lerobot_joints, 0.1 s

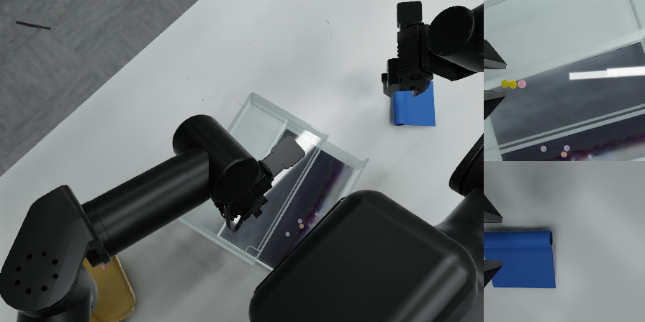R joints 32 -104 26 -124 -155 -6 -49, 166 -448 88, -18 -17 -97, -70 -67 25, 40. L joints -82 7 -108 -106 105 73 29, 240 -22 134, 0 0 -100, -100 7 0, 23. Camera 192 27 1030, 12 -11 -99, -70 -71 0
{"right_j1.pos": 32.4, "right_j2.pos": -103.7, "right_j3.pos": 25.9, "right_j4.pos": -124.4, "right_j5.pos": -154.7, "right_j6.pos": -6.0, "right_j7.pos": -48.8, "right_grip.pos": 38, "left_j1.pos": -82.2, "left_j2.pos": 6.7, "left_j3.pos": -107.7, "left_j4.pos": -106.0, "left_j5.pos": 104.9, "left_j6.pos": 73.2, "left_j7.pos": 29.0, "left_grip.pos": 22}

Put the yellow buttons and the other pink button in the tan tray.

{"right_j1.pos": 32.4, "right_j2.pos": -103.7, "right_j3.pos": 25.9, "right_j4.pos": -124.4, "right_j5.pos": -154.7, "right_j6.pos": -6.0, "right_j7.pos": -48.8, "right_grip.pos": 37, "left_j1.pos": -82.7, "left_j2.pos": 5.0, "left_j3.pos": -108.1, "left_j4.pos": -105.3, "left_j5.pos": 105.4, "left_j6.pos": 72.7, "left_j7.pos": 28.7, "left_grip.pos": 22}
